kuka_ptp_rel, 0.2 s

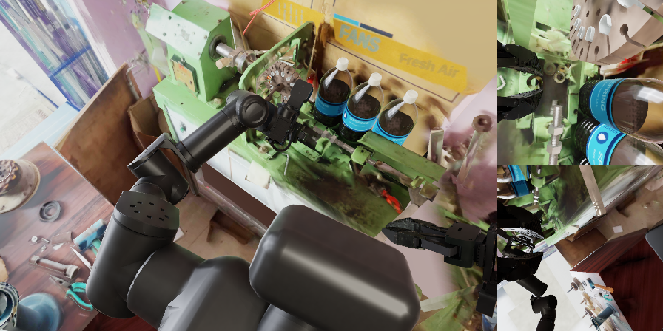R joints -19 -51 2 -127 117 -79 -44, 346 -119 362, 2 84 -54, -80 34 49, 26. L joints -40 31 -29 -88 84 63 51, 594 198 198, 57 -4 -82, -7 -100 0, 26. Camera -17 32 1067, 43 24 -87, 49 -87 0

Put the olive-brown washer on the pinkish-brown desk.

R: GRIP(25.9)
L: GRIP(17.6)
